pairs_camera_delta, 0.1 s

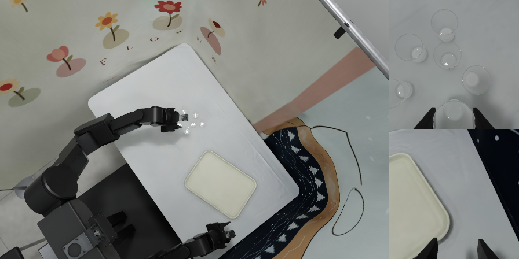R 146 414 1279, 71 -18 68, 36 93 -13, 35. L -70 -28 1365, 52 15 84, -1 98 -17, 32. Camera 1421, 0 -17 -99

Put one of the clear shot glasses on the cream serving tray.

R: position x=+0 y=+0 z=+0 grip=+1 | L: position x=+24 y=+25 z=-40 rotation rx=+0.4 ry=+2.1 rz=+2.2 grip=-6
